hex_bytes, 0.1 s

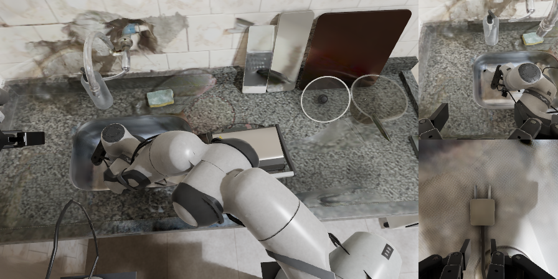R -342 1108 412, -15 99 4, 28 0 96, 30. L -420 570 283, -5 88 47, 100 3 5, 88. Camera 973, 0 90 44, 100 0 0

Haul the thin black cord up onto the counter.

7FE80081F800800800A95800800800800800800000
